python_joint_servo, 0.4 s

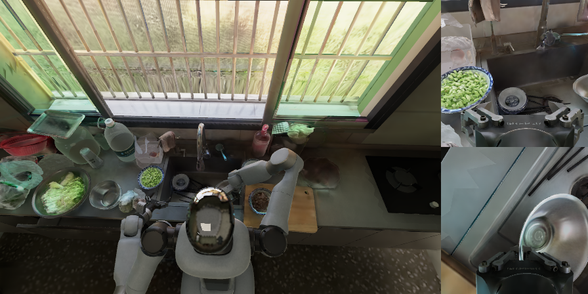R joints -147 -74 68 102 36 -27 -31, 367 -99 167, 0 0 -100, 82 58 0, 8. L joints 128 -70 -74 -135 -29 30 30, 308 349 331, 79 -21 -57, -25 -97 -1, 102. Camera -168 -40 1551, 57 3 -82, 4 -100 -1
right.servo_j([-2.572, -1.295, 1.186, 1.775, 0.625, -0.475, -0.548])
right.gripper.move(0.008)
left.servo_j([2.229, -1.229, -1.290, -2.354, -0.502, 0.530, 0.519])
left.gripper.move(0.102)

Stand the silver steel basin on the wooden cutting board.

right.servo_j([-2.479, -1.289, 1.248, 1.920, 0.630, -0.540, -0.513])
right.gripper.move(0.000)
